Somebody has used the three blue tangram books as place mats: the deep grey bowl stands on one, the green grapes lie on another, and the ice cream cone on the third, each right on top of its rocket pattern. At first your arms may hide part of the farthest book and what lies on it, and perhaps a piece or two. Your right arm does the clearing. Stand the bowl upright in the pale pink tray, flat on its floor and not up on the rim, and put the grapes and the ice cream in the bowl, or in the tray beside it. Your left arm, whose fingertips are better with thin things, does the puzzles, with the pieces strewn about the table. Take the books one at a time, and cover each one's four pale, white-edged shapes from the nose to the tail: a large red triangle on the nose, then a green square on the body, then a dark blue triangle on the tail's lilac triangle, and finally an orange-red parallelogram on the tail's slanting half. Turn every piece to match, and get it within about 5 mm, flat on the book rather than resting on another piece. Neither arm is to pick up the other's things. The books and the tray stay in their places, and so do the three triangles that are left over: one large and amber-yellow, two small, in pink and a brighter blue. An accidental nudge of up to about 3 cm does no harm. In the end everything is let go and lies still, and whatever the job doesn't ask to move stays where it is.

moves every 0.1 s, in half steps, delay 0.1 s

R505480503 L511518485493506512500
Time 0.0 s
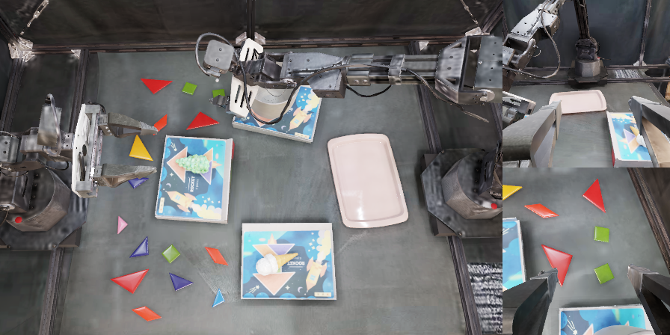C568 R483696380434569531524480595062 L465657325600499503503498400063

R510462506 L519534469486510526500
R526452514490506492493 L525542455481514535500
R539440528480514486493 L523538449481516535500
R555446543475520481488 L519538448481514535500
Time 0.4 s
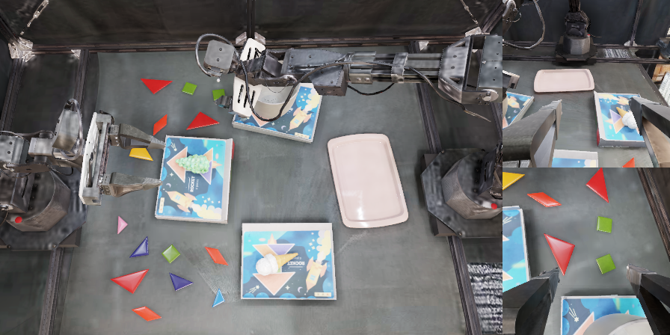C568 R487695379439574528522482596058 L467665320599515497499489401063

R565456549475522479491 L517538451484512537500
R569466548475524479488 L512536448484512537500
R568466546477522479492 L509536449486510536500
R568468544476522477492 L502532448488510536500
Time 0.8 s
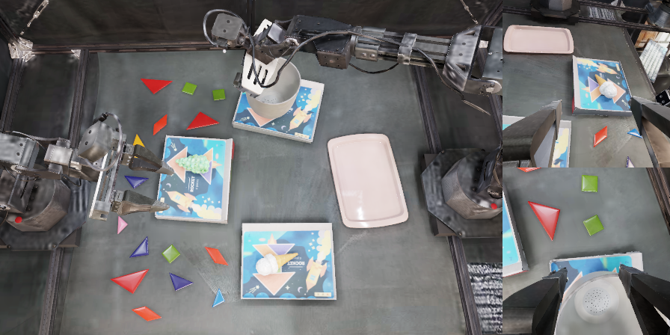C568 R500693386459589520533494594041 L469675311591540487496476403063

R568472544478524476495 L498532447490510535500
R568480544478524474500 L494530448492508537500
R570488545477524472500 L490530449494508536500
R565490542479524472500 L487530452496508536500
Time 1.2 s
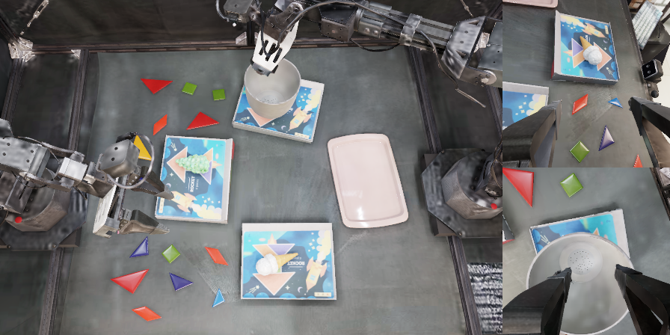C568 R512691392477597511544500590037 L467683302577560480500468405063

R559492540481526472500 L483528453496506536500
R542504529481526470500 L479524454496504536500
R528512522483524469500 L477524454500504535500
R514506515489516480500 L474522457502504534500
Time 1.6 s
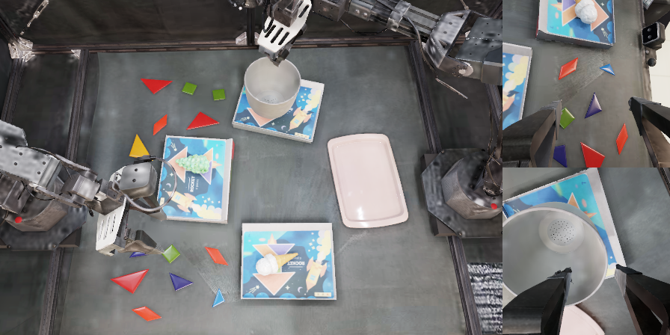C568 R520693395495600502555501583037 L464690296562575477505467406063

R505496511496508493500 L472520457504504534500
R503490514 L469516462506502534500
R501488514 L465514463506502534500
R501488512 L463512465508502533500
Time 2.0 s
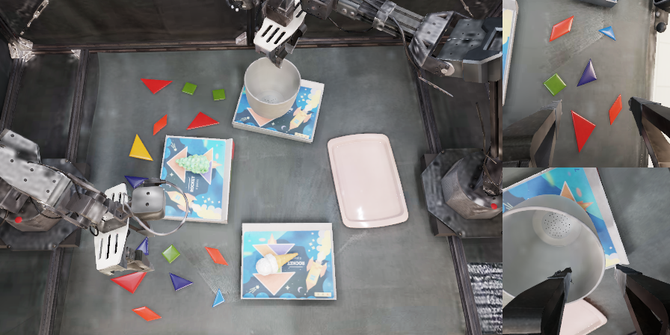C568 R521694396502600498558501581037 L456696289540589480513472405063

R501488514 L462512468509502531500
R503492512 L460510470511500530500
R501494506 L458506471513500530500
R500496502 L475498479508502519500
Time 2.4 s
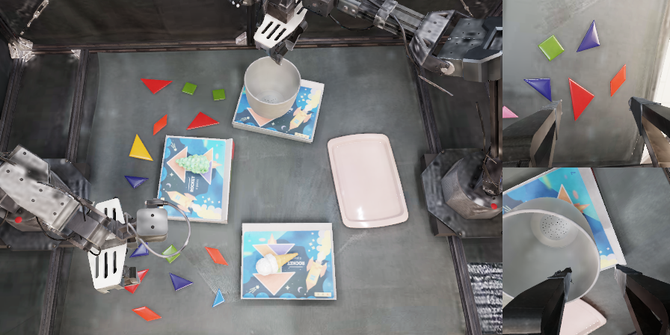C568 R521693397501600498559501580037 L448700284520597486520482404063

L478496485509502514500
L476494487509498514500
L474494484510500516500
L483494488507502511500
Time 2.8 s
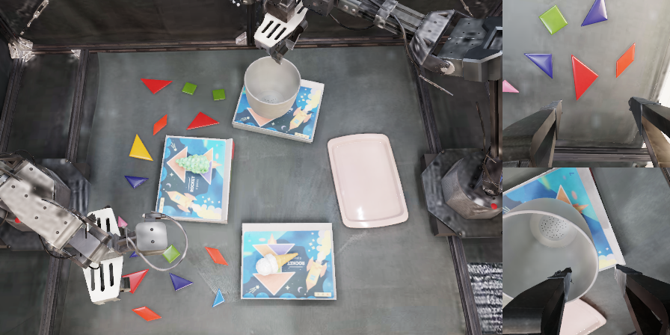C568 R521693397501600498560501580037 L443701282509599493522491403063

L489492490506502507500
L489490490505500505500
L486492491506500507500
L488490491506502507500
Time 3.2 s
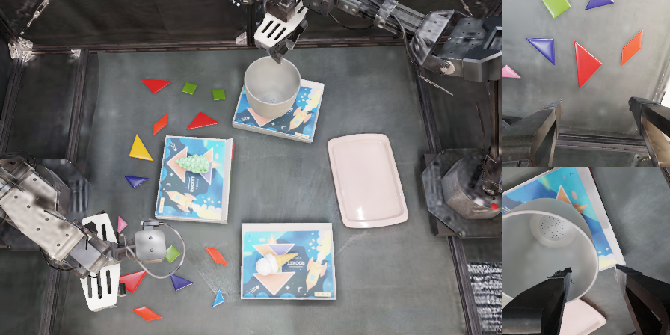C568 R521693397501600498560501580037 L441702282504600496523496403063

L488490491506502507500
L488492491506500507500
L494490491
L499490494
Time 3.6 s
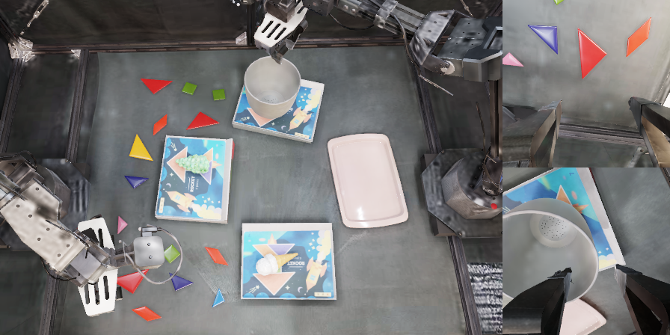C568 R521693397501600498560501580037 L438702281498600501523502403063

L503490495
L503490493
L503490493
L503488493
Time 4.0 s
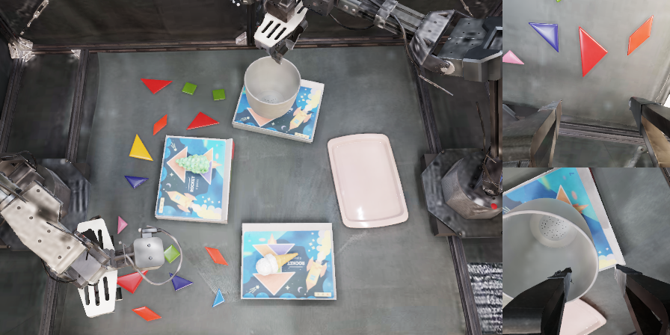C568 R521693397501600498560501580037 L438702281497600501523502403063

L501492498
L501494498
L502494500
L502496500
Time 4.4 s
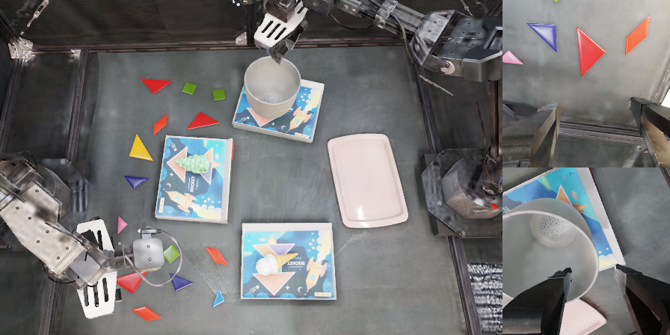C568 R521693397501600498560501580037 L438701280498600501523501403063

hold
hold
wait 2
R502518501
R507536504
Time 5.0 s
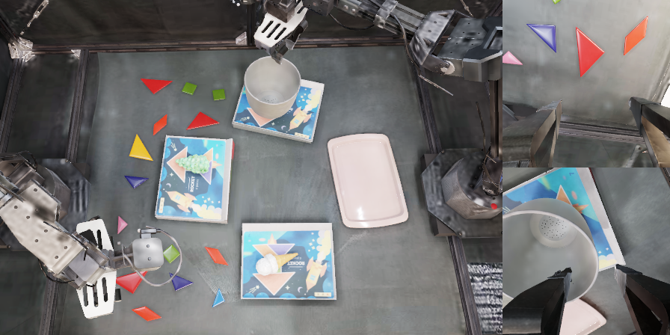C568 R521693397501600499560501580037 L438701280499600501523501403063

R509554502
R511560502
R508556500
R508554498
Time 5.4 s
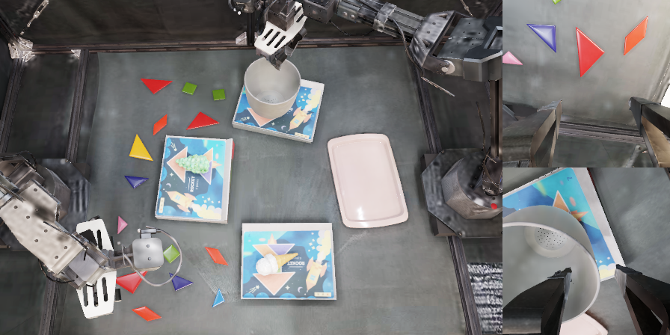C568 R521700398500600499560501580037 L438701280499600501523501403063

R508540498
R508528498
R508522498499500496463
R508520498497500495463
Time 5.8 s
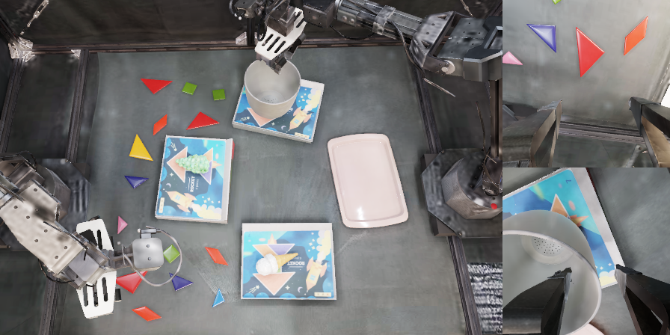C568 R521703398499600500560501580030 L438701280499600501523501403063

R508518498497500495478
R508518498
R506516499
R503516497
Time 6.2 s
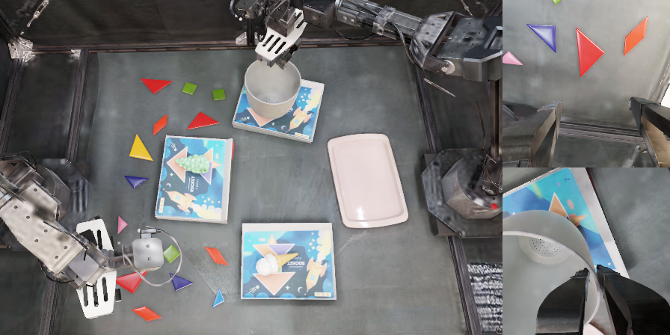C568 R522704398500600500560500580004 L439701280499600501523501403063

R507496494
R508472492
R526464471
R538456458
R542450449503498505498
R544462443503498505498
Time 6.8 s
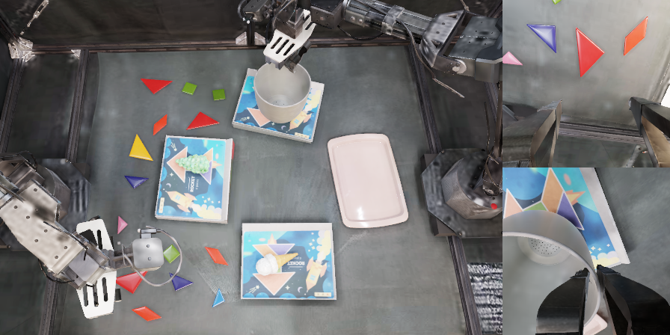C568 R529700393503600498560500580004 L439701280499600501523501403063

R549474437
R552482432
R537486448
R537488448
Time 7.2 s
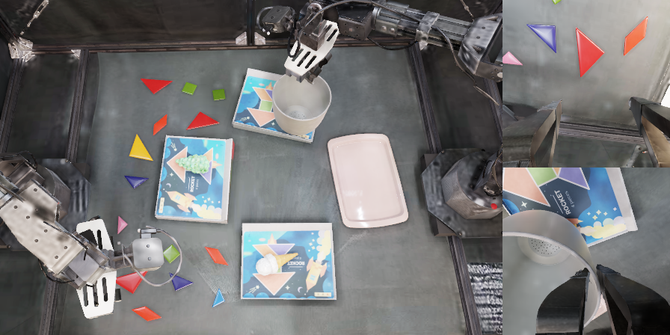C568 R537698384503600498560500580004 L439701280499600501523501403063

R545490444
R551490437
R538490450
R537494448
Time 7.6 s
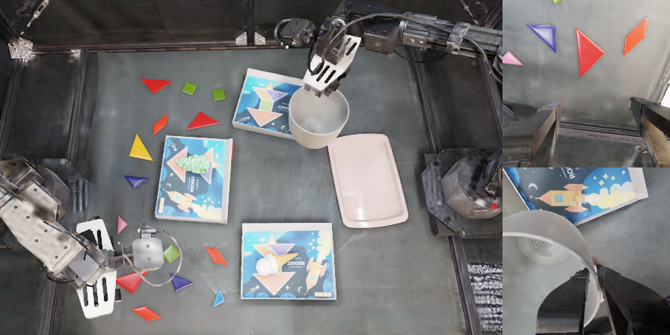C568 R545698375502600499560500580004 L439701280499600501523501403063

R547494444
R553496436
R538496450
R540498450
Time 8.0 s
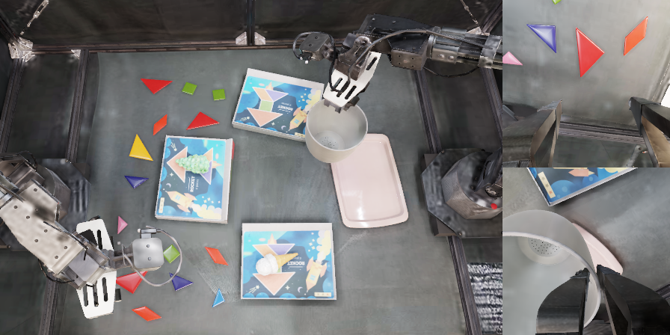C568 R554697366502600499560500580004 L439701280499600501523501403063

R547500444
R553498436
R540500450
R540502452
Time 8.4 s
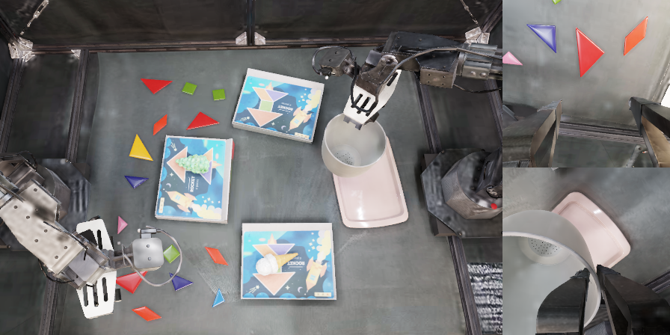C568 R562696358501600499560500580004 L439701280499600501523501403063

R549504445
R555502436
R542504449
R534520459
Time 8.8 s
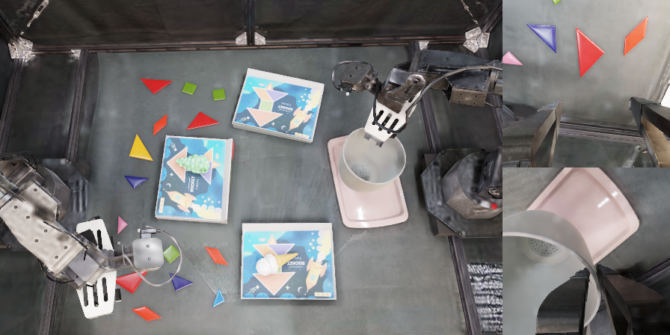C568 R570696349500600500560500580004 L439701280499600501523501403063

R531532466
R527536467
R524532470
R519528475
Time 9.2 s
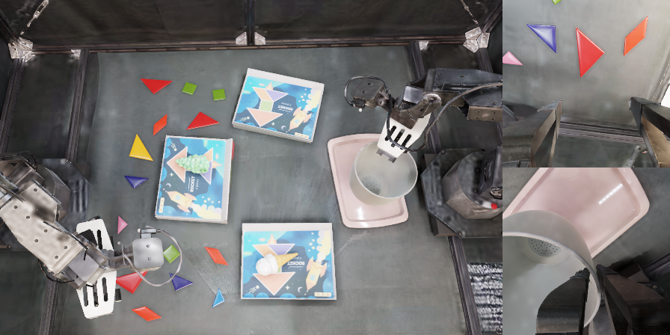C568 R576701343500600500560500580004 L439701280499600501523501403063

R511518485
R504518491
R501522496
R501524496
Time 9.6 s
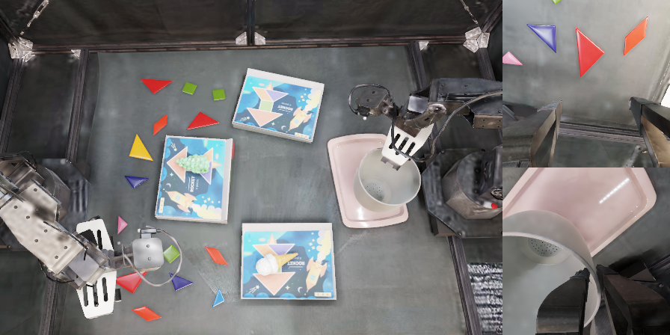C568 R577703341500600500560500580004 L439701280499600501523501403063

R501526496
R501526496
R501526496
R503520495
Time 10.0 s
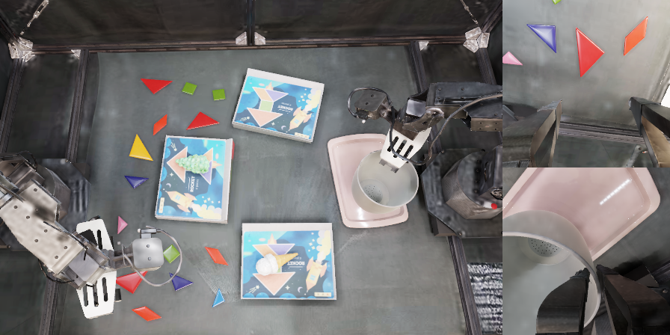C568 R577706341499600500560500580004 L439701280499600501523501403063

R501514496
R503510495
R501508496
R501508496
R501508496
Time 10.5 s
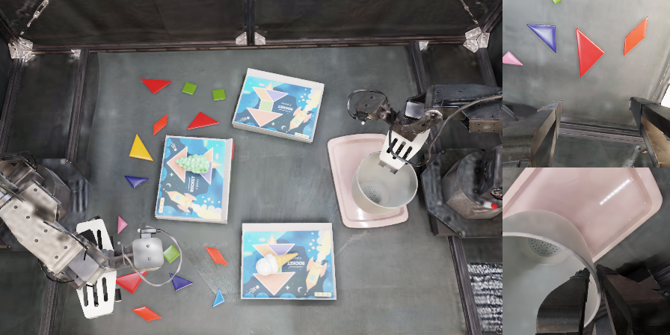C568 R578707341500600500560500580004 L439701280499600501523501403063

R501506498
R502504500
hold
hold
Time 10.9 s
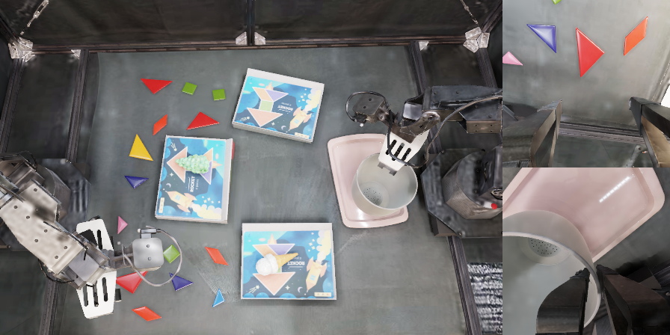C568 R578708341501600499560500580004 L439701280499600501523501403063

hold
R498506499
R494512499
R496516499
R496514501
R498512500500500500524
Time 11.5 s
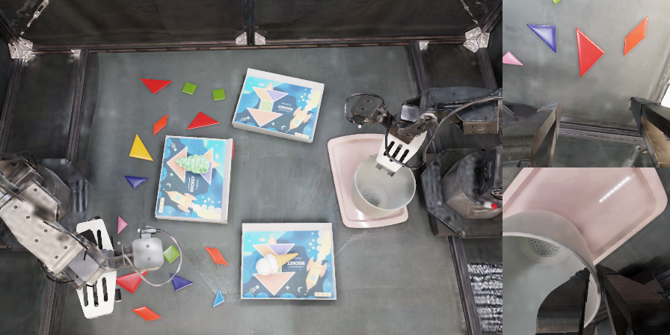C568 R577709341501600499559500580004 L439701280499600501523501403063

R498510499500502500524
R500506500500500500516
hold
hold
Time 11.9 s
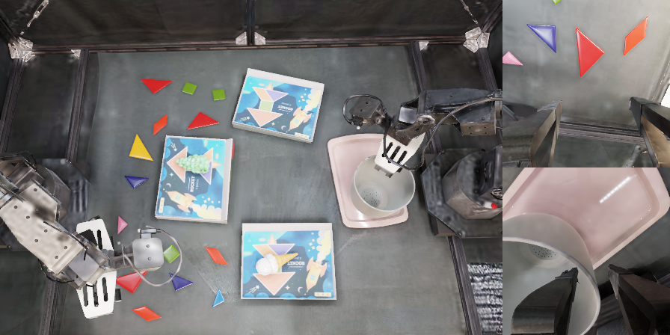C568 R577710340501600499560500580025 L439701280499600501523501403063

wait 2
R500460500
R500418500
R467402481499486506510
R438408461499474513510
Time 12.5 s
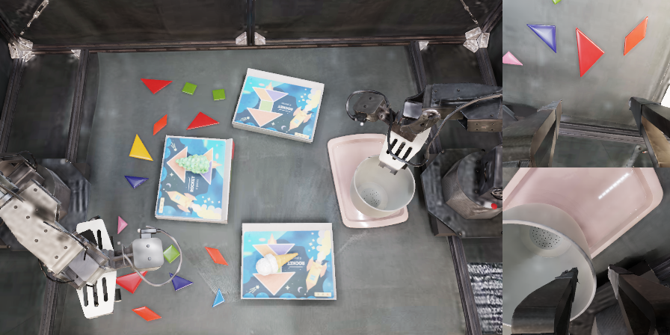C568 R577704340502600499559500581027 L439701280499600501523501403063

R424446446499468513514
R421478444500470510510
R424496448500474510505
R442498462500482510500
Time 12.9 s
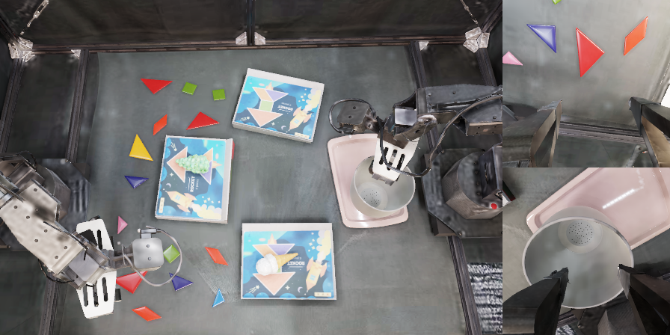C568 R565697330498600498542503591043 L439701280499600501523501403063

R440498463500484510510
R433498458498482511510
R424500448499478513505
R440496461500484510500
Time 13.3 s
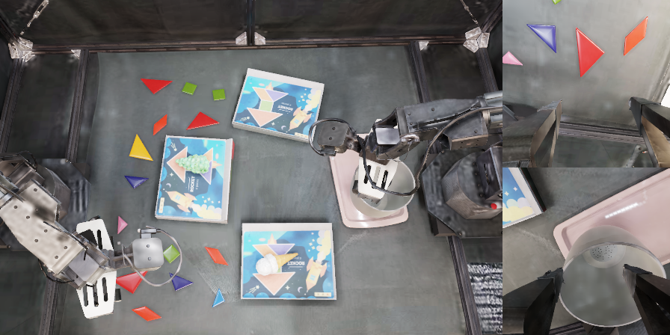C568 R556699323494600497532505595052 L439701280499600501523501403063

R439496459500482510509
R432498456500480510509
R424500448501476512506
R439496459501482512500
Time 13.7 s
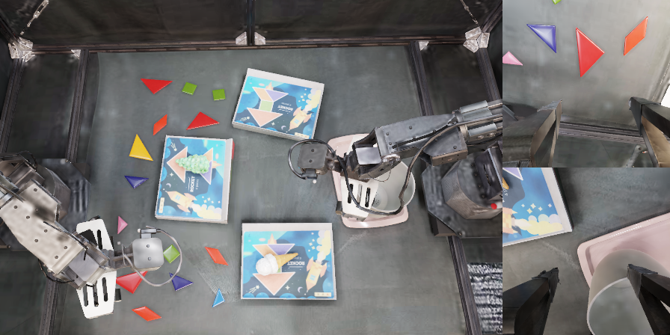C568 R546701316491600496521506598061 L439701280499600501523501403063

R439494459501482512500
R432494456501480512500
R422496448501476514500
R439494459501480512500
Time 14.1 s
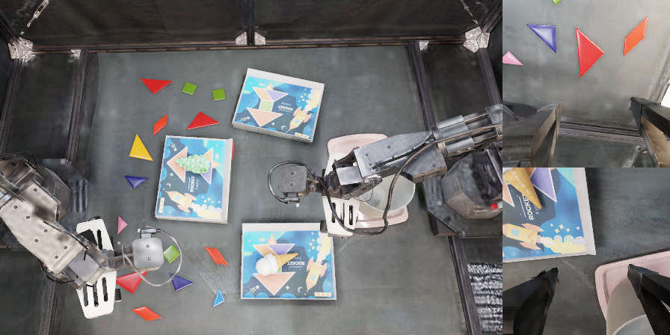C568 R538702309488599496511506599061 L439701280499600501523501403063

R439492459501482512500
R432492454501480512500
R423494444501476514500
R441490456501482512500
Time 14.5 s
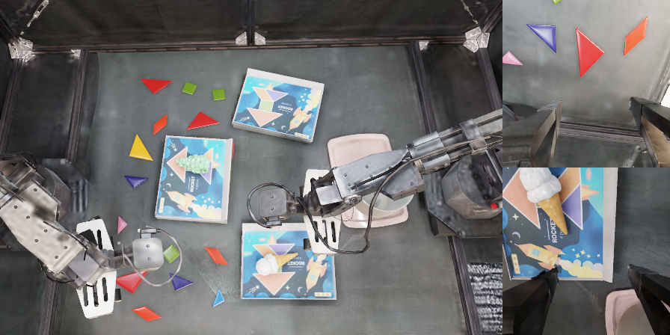C568 R529705302485599495498505600061 L439701280499600501523501403063

R439490457501482512500
R437490457501480514500
R436490455501480514500
R445488459499484513500
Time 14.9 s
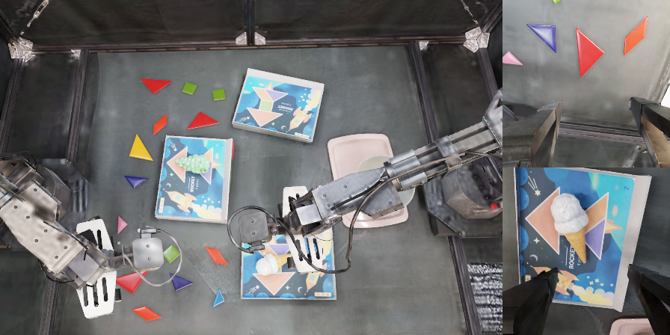C568 R519707294481598494485503599061 L439701280499600501523501403063

R458486471498488511500
R468490479501488512500
R474496484501488512500
R476496485501488512500
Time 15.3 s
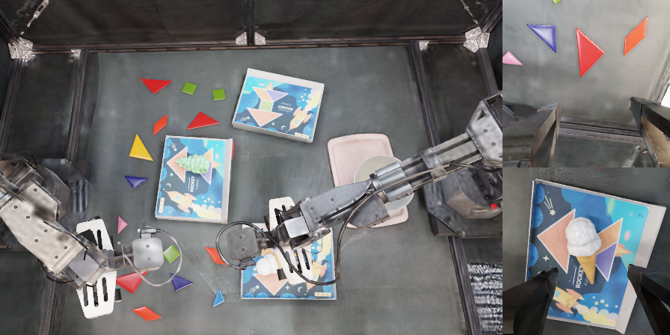C568 R515709291479598493479502598061 L439701280499600501523501403063

R481496488500490510500
R483496488500490510500
R485496489500490508500
R487498489500490508500
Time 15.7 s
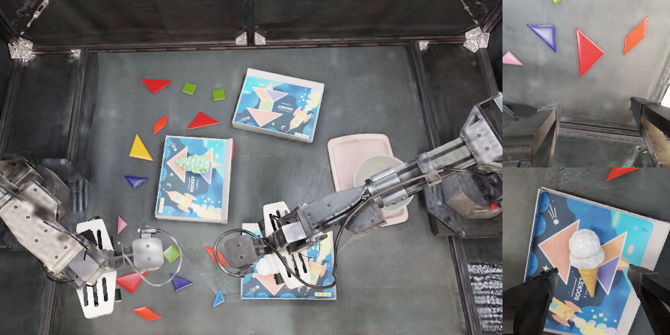C568 R513711290476597493473501596061 L439701280499600501523501403063

R489498490499492506500
R494492491499494506500
R496488493499496504500
R497488495
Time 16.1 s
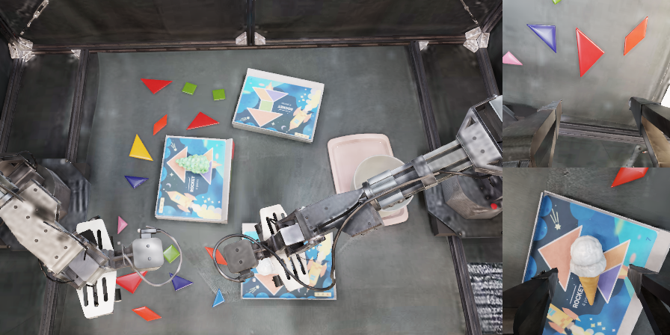C568 R511713289475597492470500595061 L439701280499600501523501403063

R497488497
R497486497
R497486497
R497486497
R497488497
R498488499
R498488499
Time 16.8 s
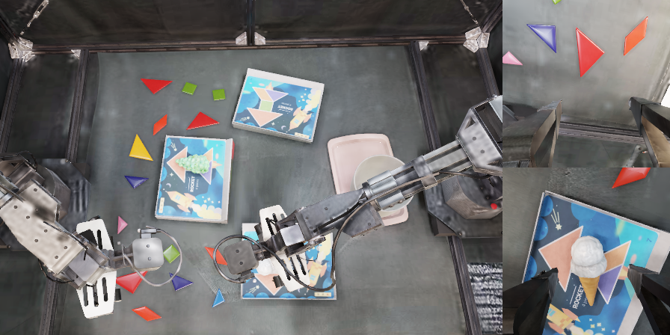C568 R511713289475596492469500595061 L439701280499600501523501403063

R498490499
R500496498
hold
hold
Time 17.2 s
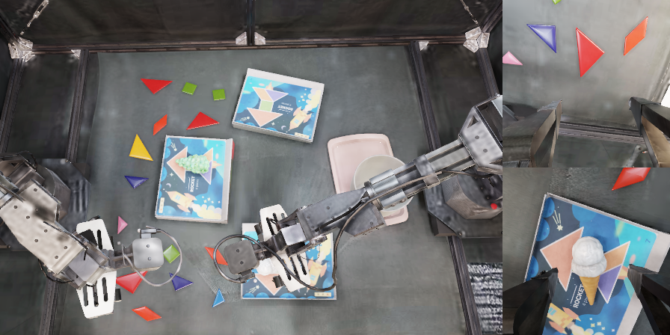C568 R511712289474596492469500595061 L439701280499600501523501403063

hold
R499516496500492500500
R500534492500484500500
R503550493500488500500
R506564499501494498500
R506562501
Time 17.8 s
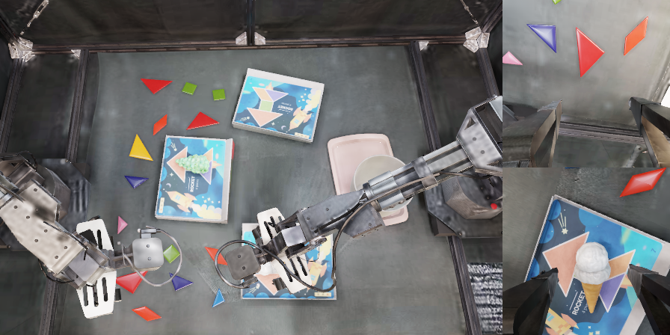C568 R511715287472595489462500593061 L438701280499600501523501403063

R506558501
R506544501
R507532503
R507522503501500496493
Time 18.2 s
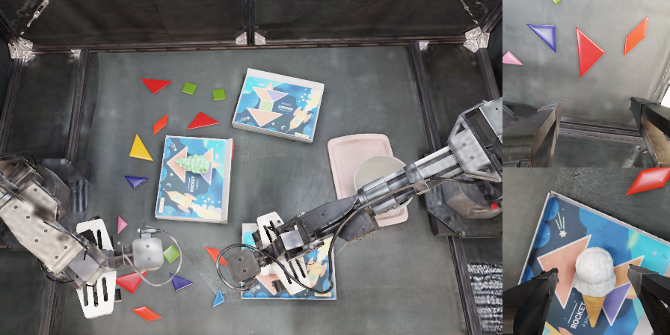C568 R510720287472595489462499592061 L438701280499600501523501403063

R507520503501500496493
R507520503501500496486
R507520503501500496486
R505516503501500496486
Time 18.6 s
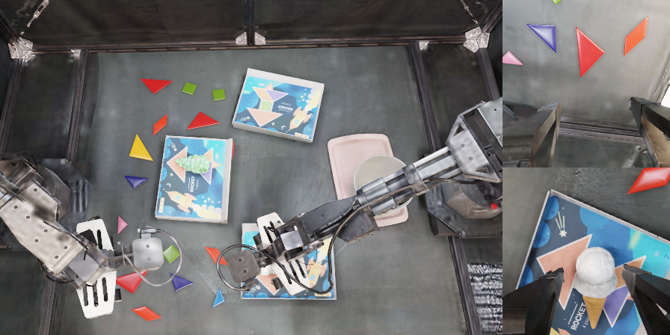C568 R511722287473596489461500592045 L438701280499600501523501403063

R502510501500500498486
R502504501500500498486
R500502502500502500486
R500502502500502500486
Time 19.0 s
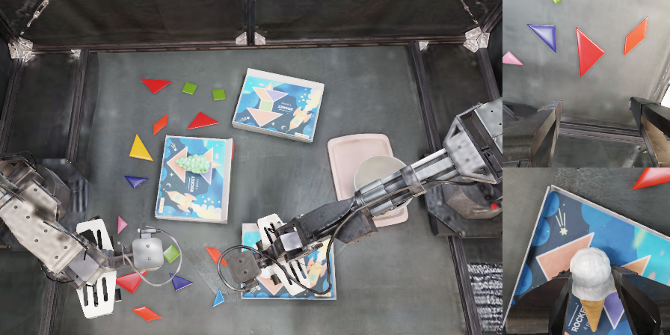C568 R511723287474596489461500592029 L438701280499600501523501403063

R500502502500502500486
R500500502500500500493
R500500502500500500493
R500480500500500500493
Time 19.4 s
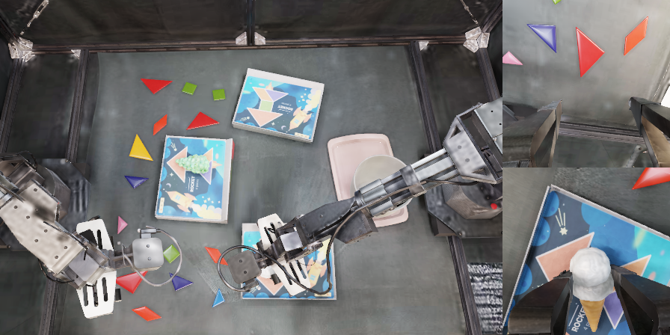C568 R511723287474596489461500592028 L438701280499600501523501403063

R500460502
R509436521501484498490
R508412535502468500490
R509422557500464502490
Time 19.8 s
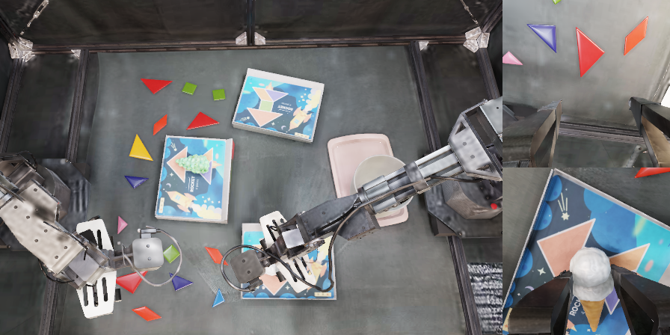C568 R515719289479597489455500589028 L438701280499600501523501403063

R514446571500468502490
R520468569500472502490
R528480569500472500490
R530484569498472500490
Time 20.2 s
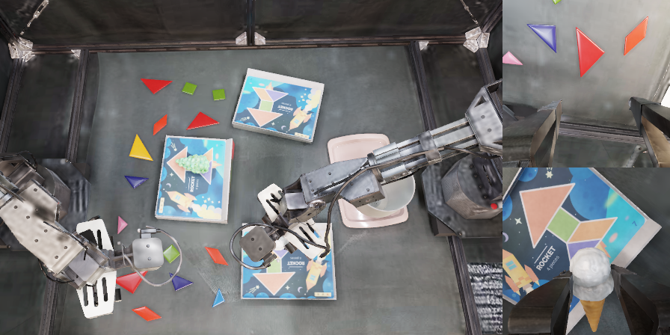C568 R518713302483597486435499576028 L438701280499600501523501403063

R528486567498474500490
R531488571498474500490
R533488572498470500490
R530488567498472500490
